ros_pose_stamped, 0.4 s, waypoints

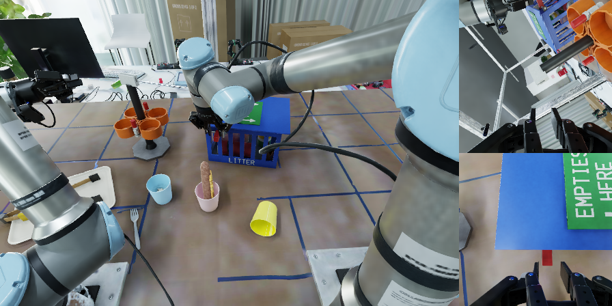R 451 -5 190, 33 -8 -94, -24 -97 0, 34. L 586 434 326, 37 -93 3, 52 18 -84, 22. Camera -144 -25 651, 73 -3 -68, -6 -100 -2
right_pose: {position: {x: 0.4510, y: -0.0053, z: 0.1896}, orientation: {x: 0.978, y: -0.116, z: 0.169, w: 0.022}}
right_gripper: {position: 0.0338}
left_pose: {position: {x: 0.5857, y: 0.4341, z: 0.3265}, orientation: {x: 0.070, y: 0.692, z: -0.638, w: 0.329}}
left_gripper: {position: 0.0222}

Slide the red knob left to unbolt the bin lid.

right_pose: {position: {x: 0.4546, y: -0.0067, z: 0.1763}, orientation: {x: 0.978, y: -0.117, z: 0.172, w: 0.020}}
right_gripper: {position: 0.0258}
left_pose: {position: {x: 0.5857, y: 0.4341, z: 0.3266}, orientation: {x: 0.069, y: 0.692, z: -0.638, w: 0.329}}
left_gripper: {position: 0.0219}
